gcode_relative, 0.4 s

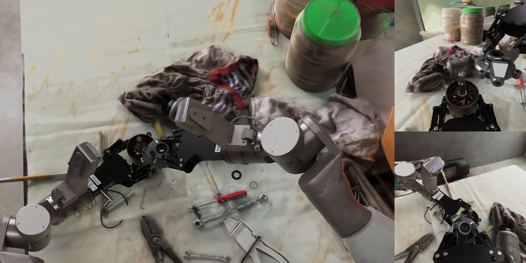R 481 65 148, 31 78 -54, 93 -38 -1, 30. L 518 118 52, 52 -81 -27, -84 -54 0, 61. Camera 110 61 1043, 40 -6 -91, -16 -99 0

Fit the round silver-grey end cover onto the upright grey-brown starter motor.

T1 G91 G1 X16.7 Y17.8 Z3.8 A0.2 B-0.1 C3.6 S0.0
T2 G91 G1 X0.0 Y0.0 Z0.0 A0.0 B0.0 C0.0 S20.1
